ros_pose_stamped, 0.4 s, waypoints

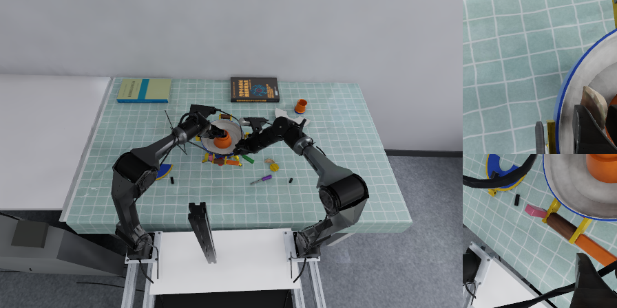R 281 -52 210, 11 60 -79, 42 -75 -51, 24. L 412 68 145, 46 -8 -88, -18 -98 0, 19. Camera -194 -8 968, 52 -2 -85, -1 -100 2
right_pose: {position: {x: 0.2810, y: -0.0520, z: 0.2103}, orientation: {x: -0.928, y: -0.189, z: -0.117, w: 0.298}}
right_gripper: {position: 0.0244}
left_pose: {position: {x: 0.4119, y: 0.0675, z: 0.1450}, orientation: {x: 0.967, y: -0.085, z: 0.240, w: 0.023}}
left_gripper: {position: 0.0192}

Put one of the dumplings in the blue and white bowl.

right_pose: {position: {x: 0.2812, y: -0.0521, z: 0.2107}, orientation: {x: -0.928, y: -0.189, z: -0.117, w: 0.298}}
right_gripper: {position: 0.0248}
left_pose: {position: {x: 0.4130, y: 0.0651, z: 0.1407}, orientation: {x: 0.966, y: -0.087, z: 0.241, w: 0.021}}
left_gripper: {position: 0.0000}
